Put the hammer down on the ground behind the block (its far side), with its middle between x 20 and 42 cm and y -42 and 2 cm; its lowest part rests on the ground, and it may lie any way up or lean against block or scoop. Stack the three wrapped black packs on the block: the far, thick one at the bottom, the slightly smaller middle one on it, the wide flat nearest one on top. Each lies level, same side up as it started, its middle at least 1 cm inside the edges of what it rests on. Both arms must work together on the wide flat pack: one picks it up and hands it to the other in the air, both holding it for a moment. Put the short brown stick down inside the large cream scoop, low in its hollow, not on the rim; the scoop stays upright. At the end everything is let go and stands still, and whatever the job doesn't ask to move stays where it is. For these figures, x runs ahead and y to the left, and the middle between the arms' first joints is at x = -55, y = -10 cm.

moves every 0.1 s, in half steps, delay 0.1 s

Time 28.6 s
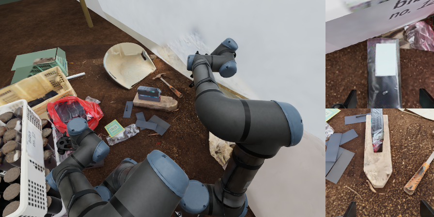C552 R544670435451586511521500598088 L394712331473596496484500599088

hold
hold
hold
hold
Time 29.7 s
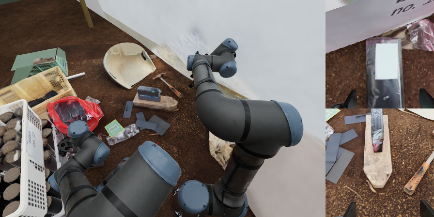C552 R544670435451586511521500598088 L392718331473596496484500599088

L482564496
L486554497
L490540497
L492528497
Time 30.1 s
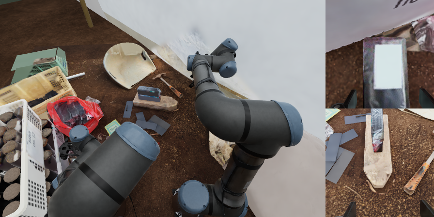C552 R544670435451586511521500598088 L390726330473596496484500599088

L496518500
L498510500
L498506500500500500460
L500504500500500500460
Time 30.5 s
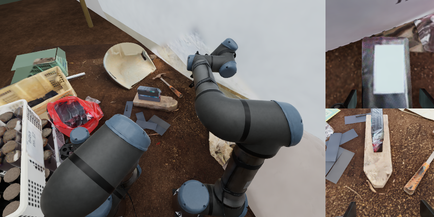C552 R544670435451586511521500598088 L390728330473596496484500599088

L500502500500500500460
hold
L500500500500500500460
L500500500500500500460
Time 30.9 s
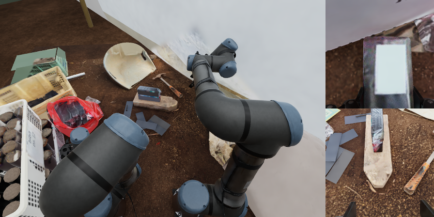C552 R544670435451586511521500598088 L389728330473596496484500599066

L504486500498500500460
L508472501498500500460
L518434504
L526400506
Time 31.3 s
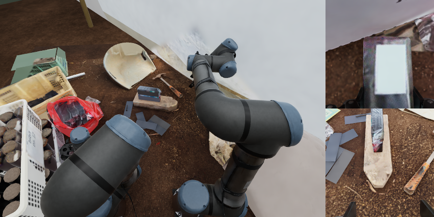C552 R544670435451586511521500598088 L391725330473596495484500599066

L536360507
L543330508
L556312521
L567304532502504500490
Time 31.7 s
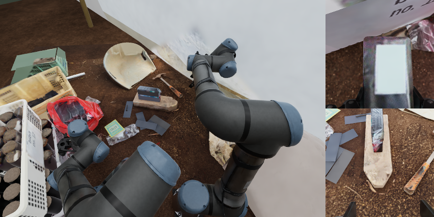C552 R544670435451586511521500598088 L395707332473596495484500599066

R487498491 L587322566502510500490
R474496482500500504500 L600342595500514500490
R438490456501500510500 L611382628500520500490
R405484435503500514500 L619416655500524500490
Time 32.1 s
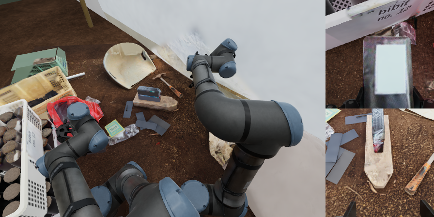C552 R540670432449586511521500598088 L406688342473596497489500599066

R371478412506500521500 L621446673500526500490
R347474394506500525500 L624464684500528500490
R330472383507500529500 L626476690500528500490
R320470376507500531500 L627482694500530502490
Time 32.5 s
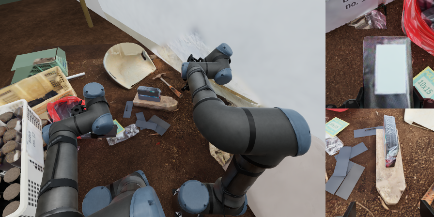C552 R526668423443581512521500598088 L418683361473596499499500600066

R317470371507500531500 L627484696500530502490
R315468369507500531500 L627486696502530502490
R314476375505498531500 L618486681502528500490
R314482379505498529500 L608488666502524500490
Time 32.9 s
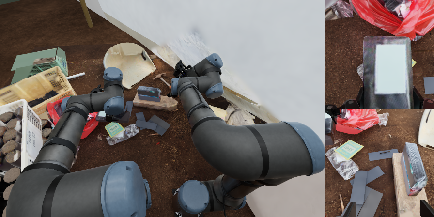C552 R504664408433573515521500598088 L433681384473596503511500599066

R322510406504498524500 L587490632500520500490
R329534431504500518500 L567492602500516500490
R361546460503500512500 L546494566500510500490
R389550480501500508500 L529496539
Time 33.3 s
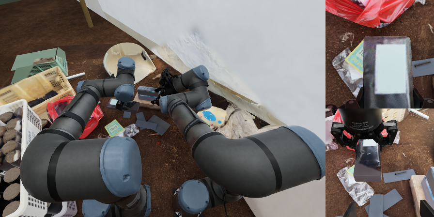C552 R480666397426565516521500598088 L443680400473596505520500598066

R428538492 L516496522
R456526496 L507498511
R478514498 L504498504
R490508499
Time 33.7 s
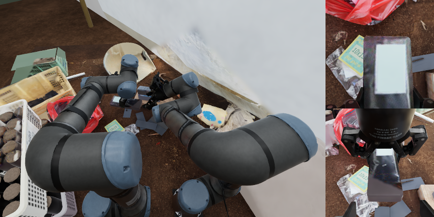C552 R474670396425564516521500598088 L445680402473596506521500598066

R496504500
hold
hold
hold
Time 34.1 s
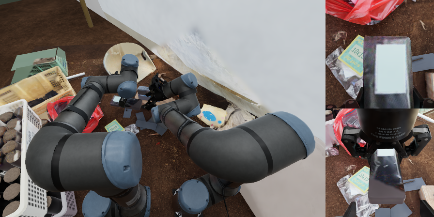C552 R473670396425564516521500598088 L445680402473596506521500598066

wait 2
R488510503
R475518506
R459532510
R447542511
R445544511
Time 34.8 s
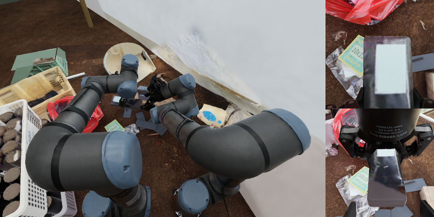C552 R470673397425564516521500598088 L445680402473596506521500598066

R449542512
R461532509
R473524506
R484514505
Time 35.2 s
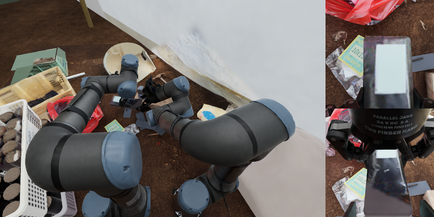C552 R464678398425564516521500598088 L445680402473596506521500598066

R490508501
R494504501500500500460
R496502500500500500460
R498502500500500500460
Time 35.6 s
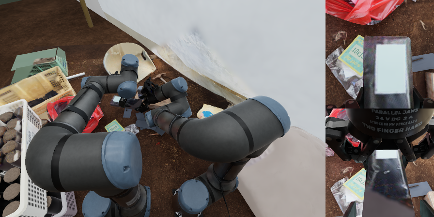C552 R463679399425564516521500598088 L445680402473596506521500598066

hold
R500502500500500500460
R500500500500500500460
R500500500500500500460
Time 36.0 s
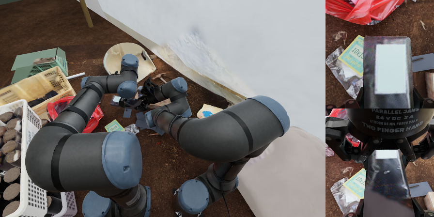C552 R463679399425564516521500598066 L445680402473596506521500598066

R500500500500500500460
hold
hold
L502500500500500500522
L502498500500500500522
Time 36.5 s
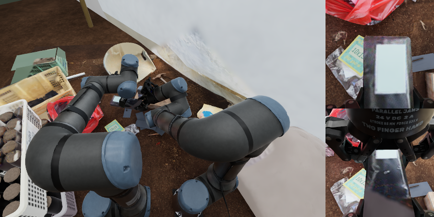C552 R463679399425564516521500598066 L445680402473596506521500598066

L502498500500500500522
L502498500500500500522
L506486499500500500522
L508474497500500500508
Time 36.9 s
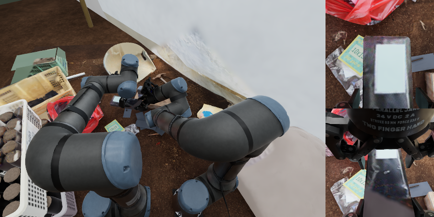C552 R463679399425564516521500598066 L445679402473596506521500598087

L512446497498500498500
L514418497498500496500
R509500513 L498408500495500484500
R518498528 L482404502495500471500
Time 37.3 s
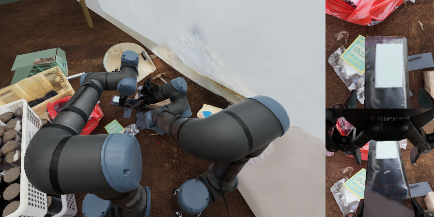C552 R463679399425564516521500598066 L446671402476597505521500598087

R545498562 L461412507491500461500
R566494594500500498490 L447422509492500455500
R593494631 L451438510492500459500
R611492656 L457452508493500467500
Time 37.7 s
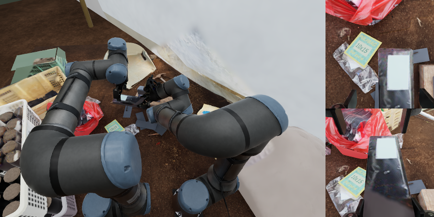C552 R468679407425565516521500598066 L442662403490600502521500598087

R623492672500500498490 L469470505496500478500
R629492680 L480484504497500486500
R618500663500500498490 L488492501499500492500
R606506644 L494496501
